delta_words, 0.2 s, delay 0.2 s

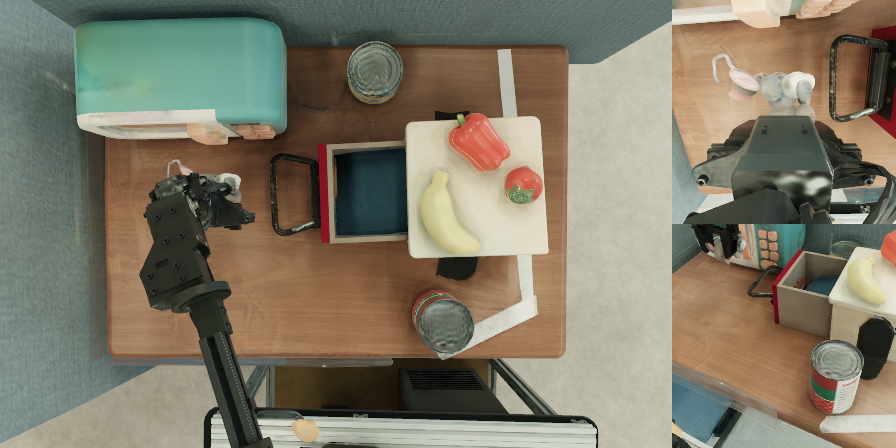R -150 661 -11, 0 100 -4, 100 0 -5, 41. Camera 769, -2 100 -3, 100 2 0

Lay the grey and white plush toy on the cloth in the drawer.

R right 37 up 12 near 2 cw 18 close 16
